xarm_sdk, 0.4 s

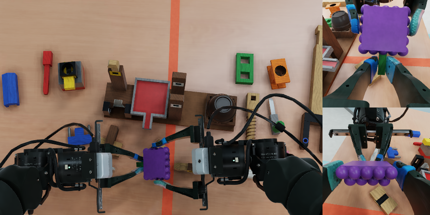R 184 11 97, -4 99 -16, 98 7 16, 59. L 187 47 65, 11 -96 -25, -98 -7 -16, 8. Camera 44 4 914, 29 1 -96, 3 -100 0
right.set_servo_cartesian([184.4, 11.3, 97.3, 135.4, -77.0, 137.9])
right.set_gripper_position(539)
left.set_servo_cartesian([187.1, 46.5, 65.5, -147.4, -72.6, -117.2])
left.set_gripper_position(78)

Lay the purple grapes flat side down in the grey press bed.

right.set_gripper_position(168)
left.set_servo_cartesian([187.2, 46.5, 65.5, -147.4, -72.6, -117.2])
left.set_gripper_position(222)
